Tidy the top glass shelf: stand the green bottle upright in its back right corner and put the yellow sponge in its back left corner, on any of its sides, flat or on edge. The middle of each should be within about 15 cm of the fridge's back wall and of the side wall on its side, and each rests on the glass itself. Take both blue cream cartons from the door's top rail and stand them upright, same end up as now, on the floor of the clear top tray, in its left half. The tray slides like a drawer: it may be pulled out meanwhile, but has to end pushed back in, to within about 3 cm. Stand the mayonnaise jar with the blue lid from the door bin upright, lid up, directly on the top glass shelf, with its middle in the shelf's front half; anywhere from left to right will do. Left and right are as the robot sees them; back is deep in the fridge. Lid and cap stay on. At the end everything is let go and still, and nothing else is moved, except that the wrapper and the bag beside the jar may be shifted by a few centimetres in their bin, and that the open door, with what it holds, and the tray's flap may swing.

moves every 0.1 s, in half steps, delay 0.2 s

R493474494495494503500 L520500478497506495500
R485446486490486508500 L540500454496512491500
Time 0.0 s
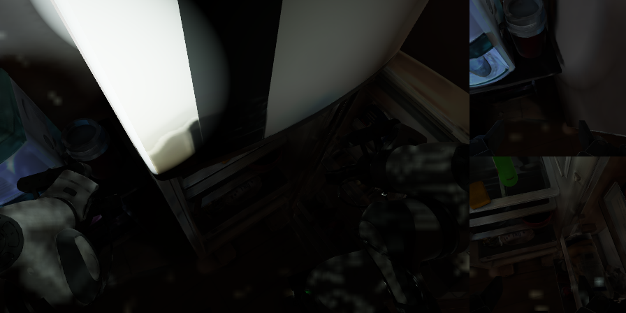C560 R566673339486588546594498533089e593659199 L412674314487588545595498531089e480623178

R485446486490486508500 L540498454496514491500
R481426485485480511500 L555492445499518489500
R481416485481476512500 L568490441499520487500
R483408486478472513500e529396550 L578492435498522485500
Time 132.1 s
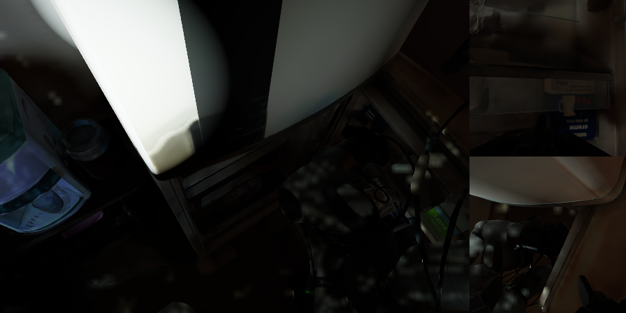C560 R596609357444575466548563561089e609605287 L590656357574523563435500576000e514631204

L510506502
L507506506
L506506508
L504506507
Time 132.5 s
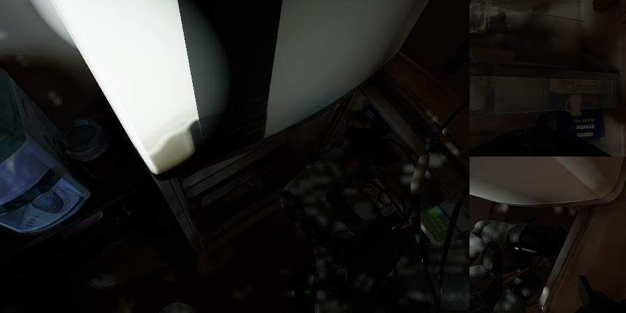C560 R596609357444575466548563561089e609605287 L591656356574523563435500576000e514632203

L504506507
L504506507
L504504509
L502502509
L500498510
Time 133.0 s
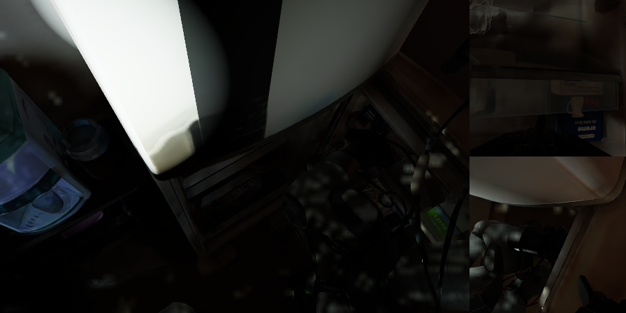C560 R596609357444575466548563561089e609605287 L592657356574522564435500576000e515633203

L499498506
L500496502
hold
L503498497
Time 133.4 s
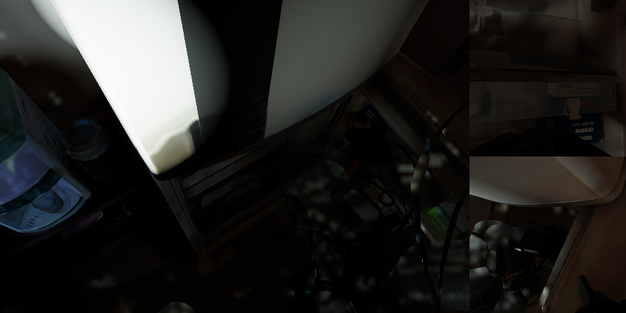C560 R596609357444575466548563561089e609605287 L592657357573522565434499575000e517636203

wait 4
L489500495
L479502493
L467502492
L455502491
L452502494
L451502496
L460504504500506502500
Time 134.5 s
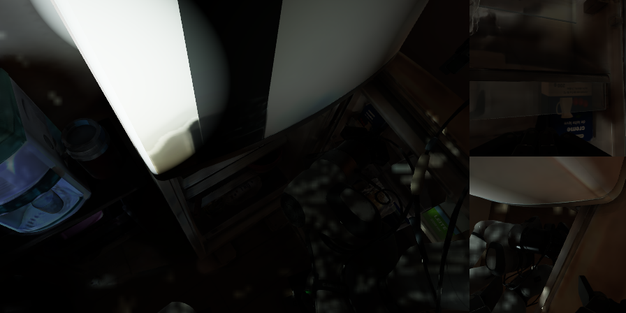C560 R596609357444575466548563561089e609605287 L588657358572522566432499574000e517636203

L469504511500506502500
L480504514501506502500
L487504519501506502500
L498502518501506504500
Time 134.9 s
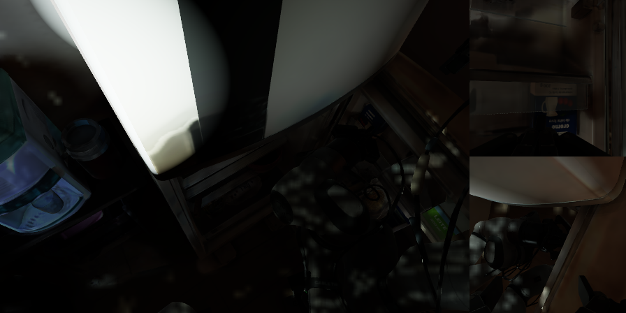C560 R596609357444575466548563561089e609605287 L584657360572522566432501573000e516635203

L509502515503506505500
L520502511503506505500
L529504509503506505500
L529504509503506505500
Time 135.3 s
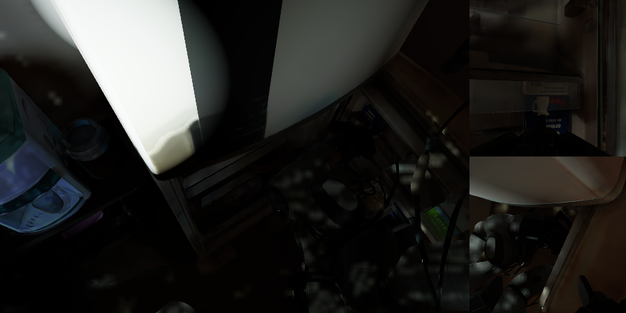C560 R596609357444575466548563561089e609605287 L583657363572522566432502574000e517634205

L526504513503504505500
L520502511
L520500509
L519500505
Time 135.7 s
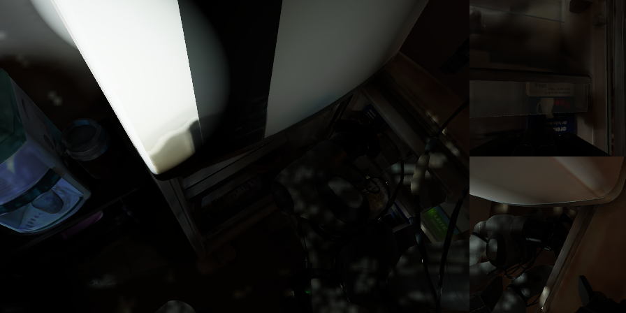C560 R596609357444575466548563561089e609605287 L586657363573522565433501575000e518634207

L518498500
L522496495
L523496489
L524494485
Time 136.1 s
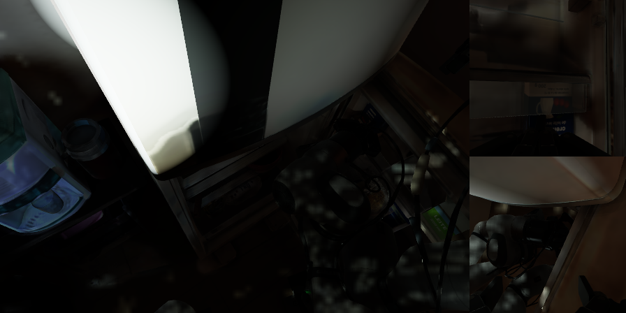C560 R596609357444575466548563561089e609605287 L586657364573522565433501574000e518635208

L526494480
L527492474
L529492468501506502500
L531492464501506502500
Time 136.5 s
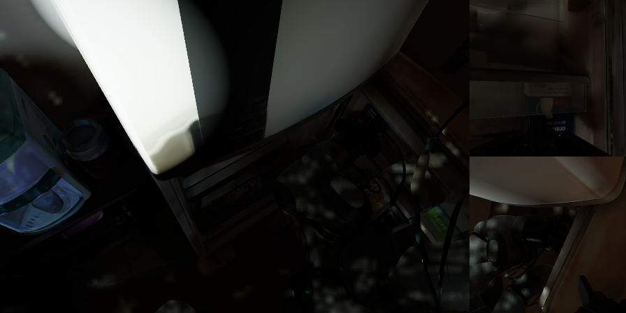C560 R596609357444575466548563561089e609605287 L586657364572522566432500574000e518635207

L532494461500508502500
L532494461500508502500
L533494459500508502500
L532494463500508502500
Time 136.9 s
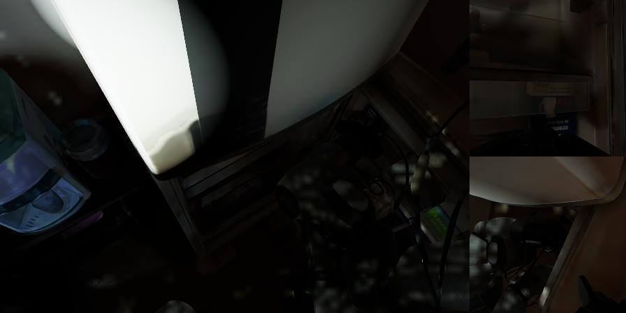C560 R596609357444575466548563561089e609605287 L586657363571522567432500573000e518635206

L531494464500508502500
L529494468500510500500
L528494472500510500500
L525494473500508500500
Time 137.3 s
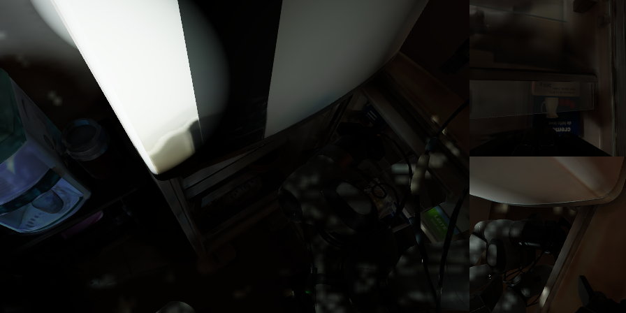C560 R596609357444575466548563561089e609605287 L587657361571522567431499573000e517635205

L525496473500508500500
L525496473500508500500
L522496477500508500500
L521496481500508500500
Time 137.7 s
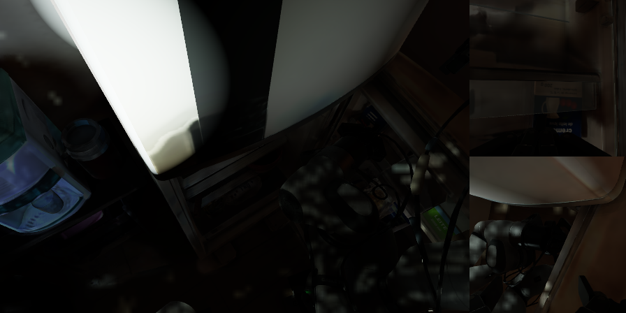C560 R596609357444575466548563561089e609605287 L588657361571522567432499573000e517635205

L518496484500506500500
L514496487500506500500
L511496490
L508496494
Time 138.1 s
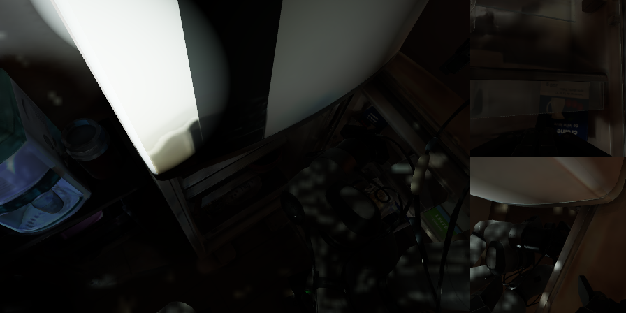C560 R596609357444575466548563561089e609605287 L589657359572522566433499574000e517635204

L505496495
L505496497
L505496497
L505496497
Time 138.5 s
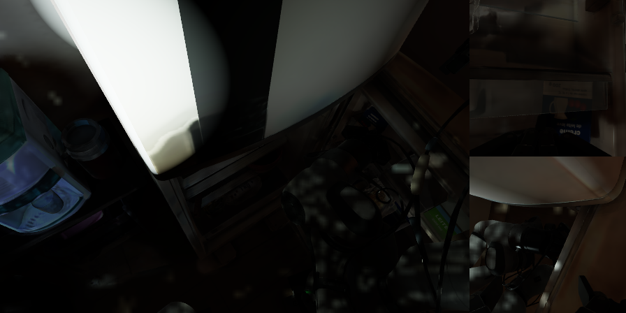C560 R596609357444575466548563561089e609605287 L590657358573522565433499575000e516635204

L503496497
L503496497
L503496497
L503496497
L503496497
L503496497
L503496497
L496498491
L489498485
L481500479
L473502477
L458506477
L449512481
L447512497500496502540
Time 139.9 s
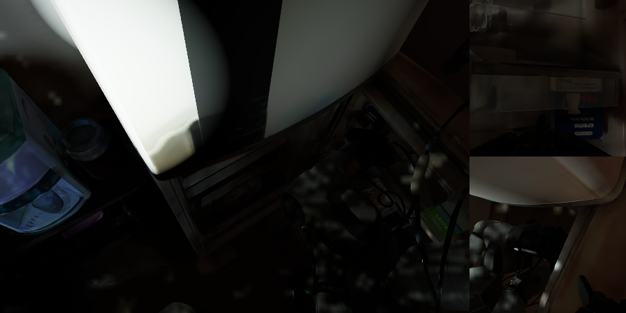C560 R596609357444575466548563561089e609605287 L591656355575521563435500576000e515634202

L448512512502496500540
L451510525504496499540
L453510532506494499540
L455508538507494498540
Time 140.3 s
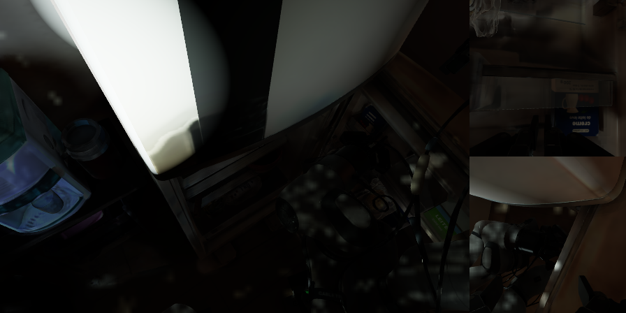C560 R596609357444575466548563561089e609605287 L589656353575521563435501576012e514634199

L461506542507494498540
L464508536506494499537
L468510537506494501528
L473512535506494501519
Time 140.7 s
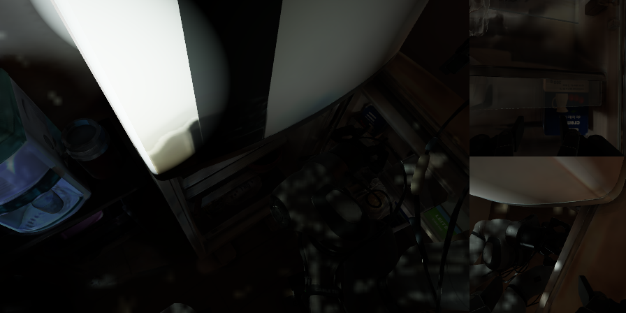C560 R596609357444575466548563561089e609605287 L586656356575519563435502576052e514634201

L477512535506494501510
L480512538506494501500
L484510539505494503500
L485508537505494503500
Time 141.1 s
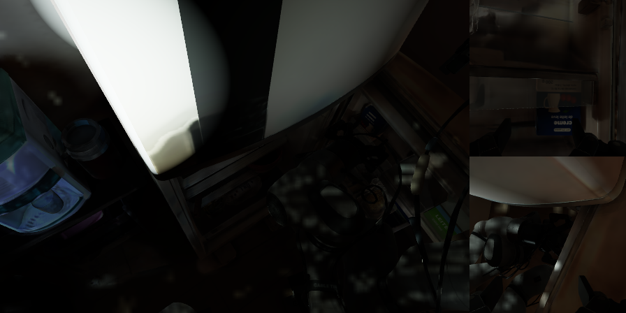C560 R596609357444575466548563561089e609605287 L584656358575518564435502576076e515634202

L484508533505494503500
L483508527505496503500
L482508524505496503500
L482508522505494503500
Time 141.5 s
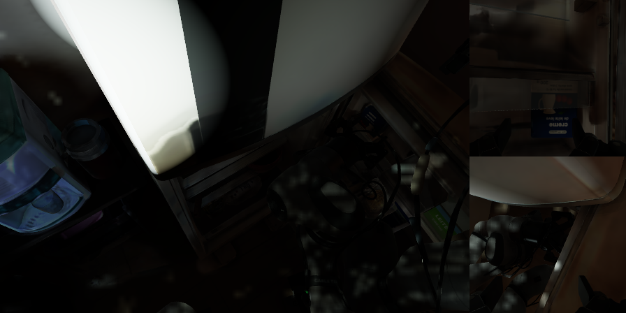C560 R596609357444575466548563561089e609605287 L585656360575518564435502576076e516634204

L480508522505494503500
L483508518504494501500
L488506514
L492504506
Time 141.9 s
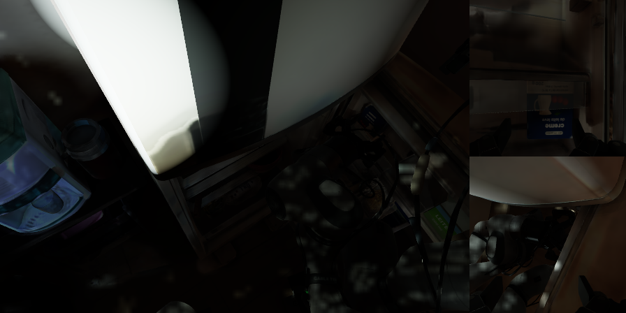C560 R596609357444575466548563561089e609605287 L584657362574518565434501575076e517634205

hold
hold
hold
hold
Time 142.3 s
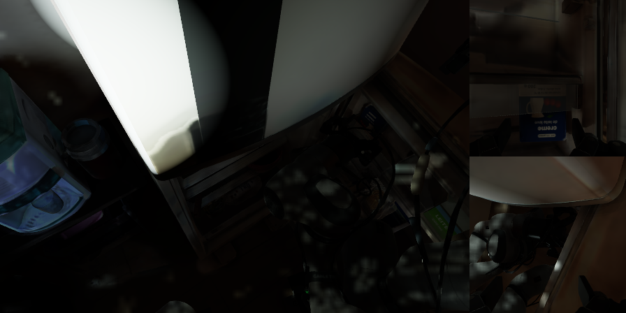C560 R596609357444575466548563561089e609605287 L582657363573517566433500574076e517634206

hold
hold
hold
hold
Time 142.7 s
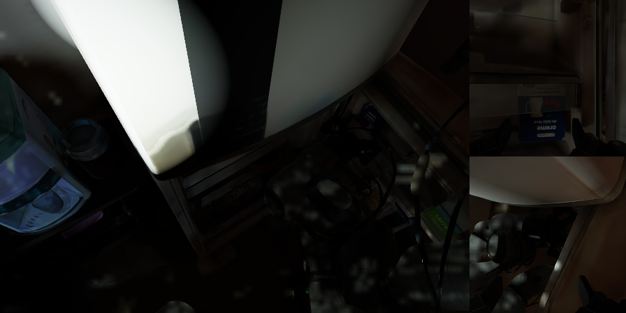C560 R596609357444575466548563561089e609605287 L582657363573517566433500574076e517635206

hold
hold
hold
hold
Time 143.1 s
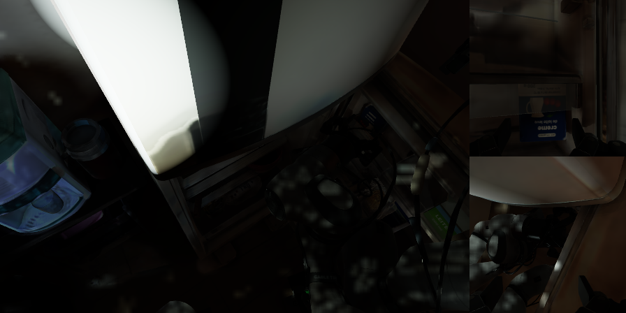C560 R596609357444575466548563561089e609605287 L583657363573517566433499574076e517635206

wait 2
L501502494495500503460
L503502486494500507460
L507504479492500508460
L510502476489500510460
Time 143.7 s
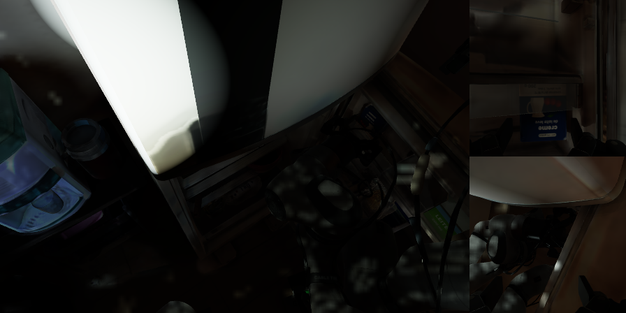C560 R596609357444575466548563561089e609605287 L583658363573518566433499574068e517635205

L510498476487500509460
L508496477487500509460
L507496479487500509465
L507496479487500509475
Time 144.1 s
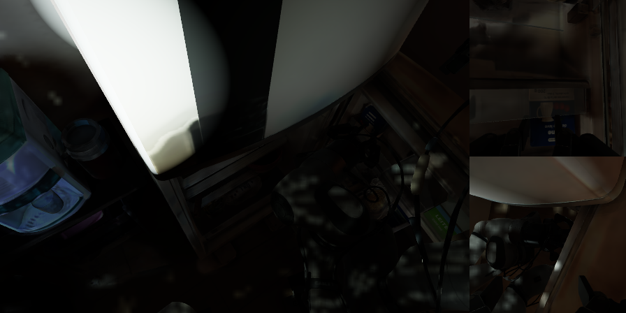C560 R596609357444575466548563561089e609605287 L584659359571524566432498573030e516635203

L505496487488500505484
L504494493491502502494
L509498504494502501500
L516502512
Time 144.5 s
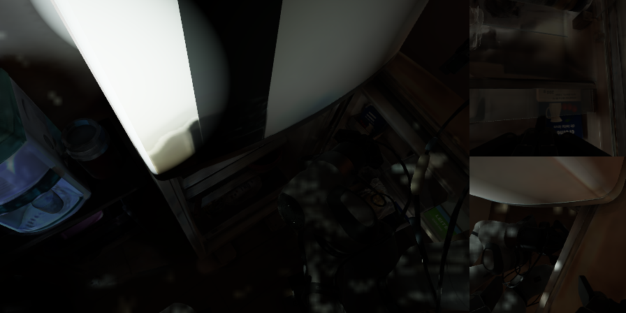C560 R596609357444575466548563561089e609605287 L585659356569529566431498572000e514634201

L520504517
L523508522
L525508525
L524504527
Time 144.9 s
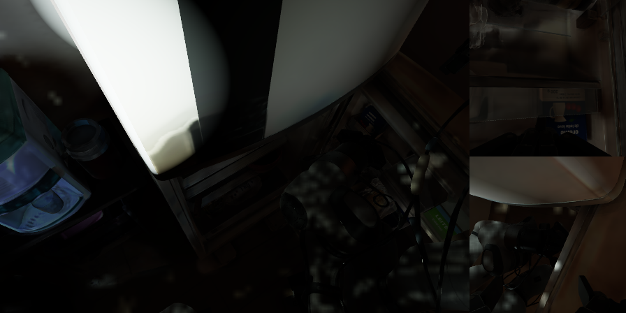C560 R596609357444575466548563561089e609605287 L586659356569529566432498573000e514633202

L525500525
L523498522
L523496516
L524496512
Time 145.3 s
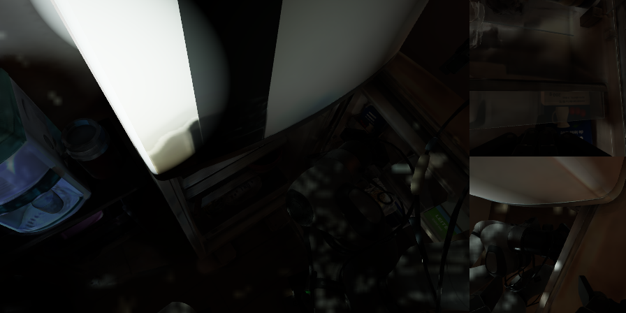C560 R596609357444575466548563561089e609605287 L589660358569530566432498573000e516634204

L527496509
L527494507
L530494503
L533494500496504499500
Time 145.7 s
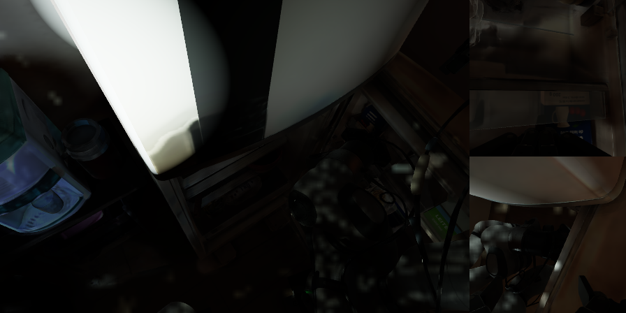C560 R596609357444575466548563561089e609605287 L590660358568530567431498572000e516634204

L535494498496504499500
L536494496496506499500
L536494496496506499500
L536494496496508499500
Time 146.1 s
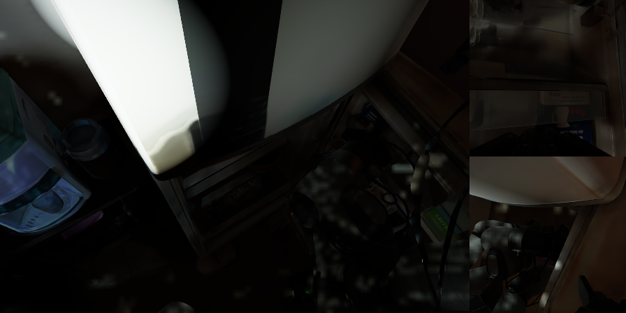C560 R596609357444575466548563561089e609605287 L590660358567530568430498571000e516634204

L536494496496508499500
L534494496496508499500
L534494496496508499500
L534494496496508499500
L534494496496508499500
L534494496496508499500
L532494497496506499500
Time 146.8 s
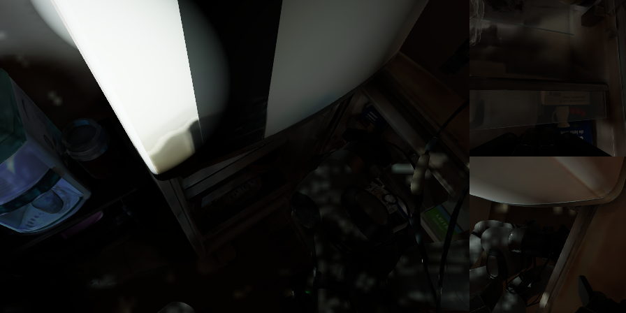C560 R596609357444575466548563561089e609605287 L590660358567530568430498571000e516634204

L529494499496506499500
L525494500496506499500
L509498506
L489502512
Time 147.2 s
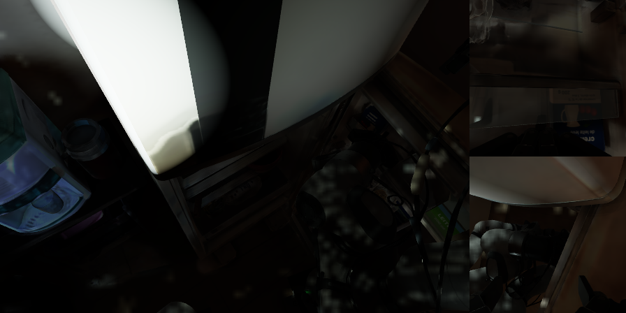C560 R596609357444575466548563561089e609605287 L593660357569530566431498572000e516634204

L485506511
L488506505
L492506498
L498506493
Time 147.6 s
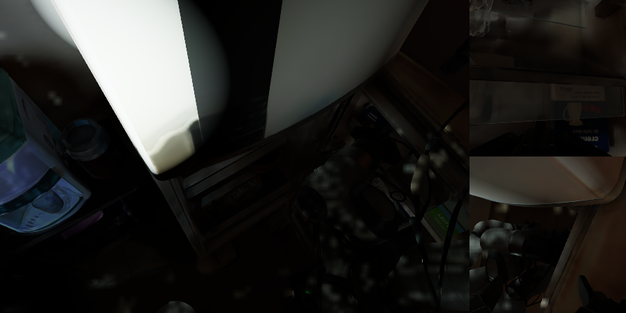C560 R596609357444575466548563561089e609605287 L595659358570531565432500573000e516633206

L498506493
L498504493
L495502495
L495500495
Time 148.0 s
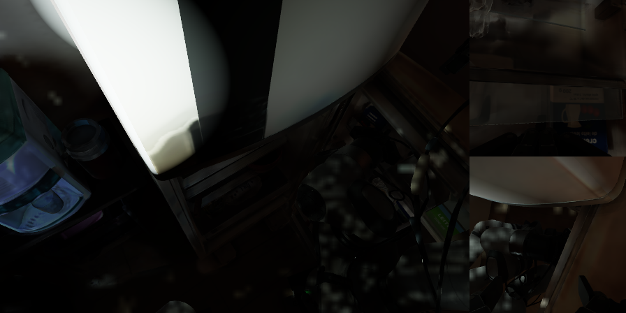C560 R596609357444575466548563561089e609605287 L595659358570531565432501573000e516632207

L495500495
L497498497
L496496499
L496494501
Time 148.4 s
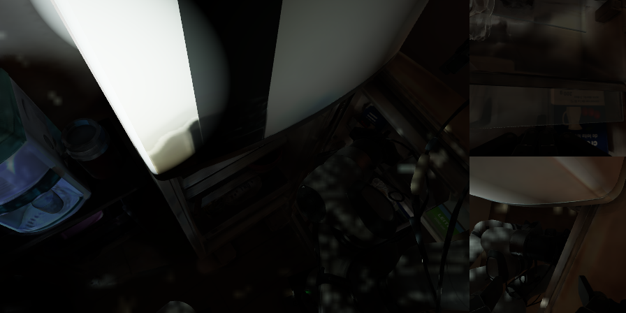C560 R596609357444575466548563561089e609605287 L595660358570531564432501573000e516632207

L496494501
L498494501
hold
hold
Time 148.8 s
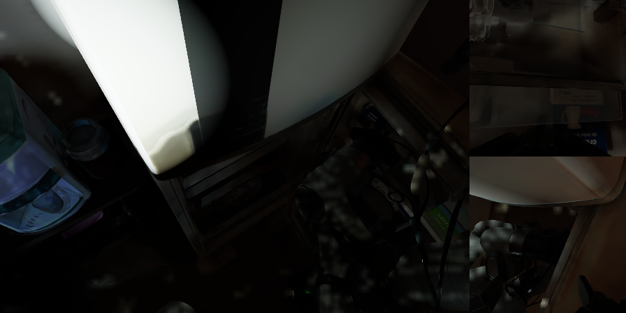C560 R596609357444575466548563561089e609605287 L594659358570531565432500573000e516632206

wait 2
L492496492
L482492481
L472488472
L465488465
L462488462
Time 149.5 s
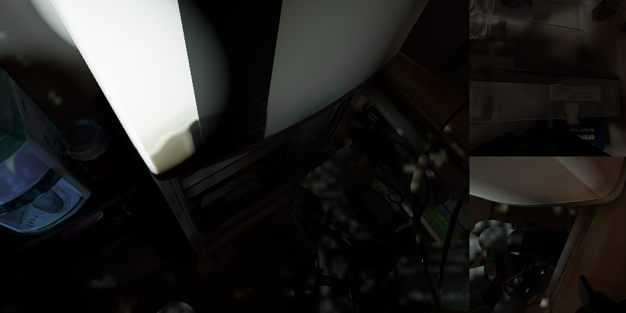C560 R596609357444575466548563561089e609605287 L593659357570531565432500573000e515632205

L460490461
L465496483502502499540
L472504505505504495540
L480510524506504491540
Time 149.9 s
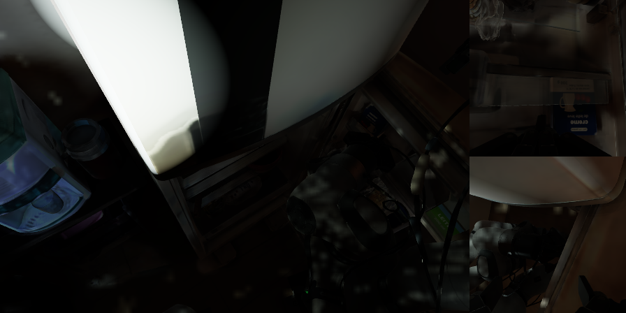C560 R596609357444575466548563561089e609605287 L588655352569530566431499573001e511631200

L485510535509504488540
L488506542509504488540
L491506545511504490540
L494510548508502492540
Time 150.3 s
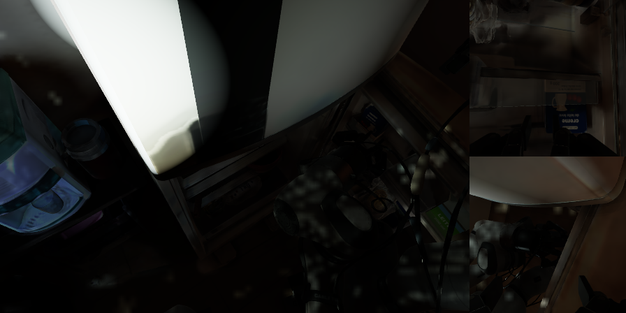C560 R596609357444575466548563561089e609605287 L584656353572525565433500574034e511630199

L499512547508502494532
L505514547505502495523
L508512541505502497514
L512508536502500499505
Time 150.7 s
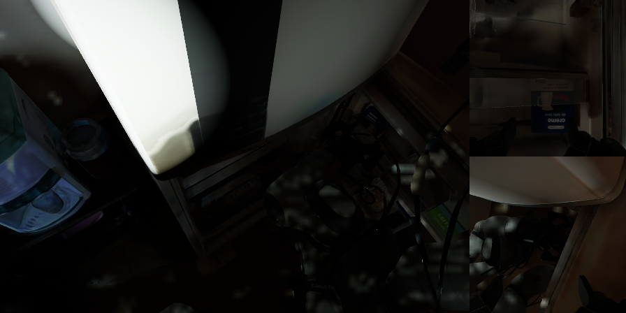C560 R596609357444575466548563561089e609605287 L582656358574519565434500575070e514632202

L519504530
L526502527
L525502523
L525502525
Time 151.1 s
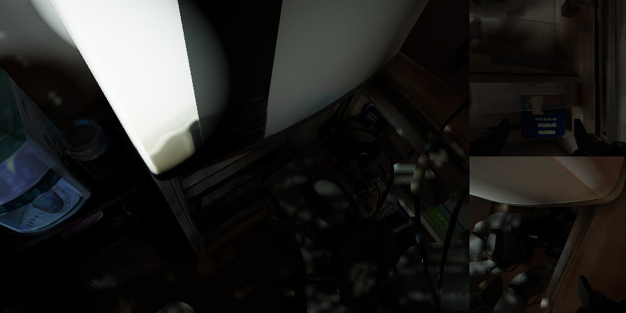C560 R596609357444575466548563561089e609605287 L582657362574519565434499575080e516633205

L524504527
L522504526
L519504525
L515504522
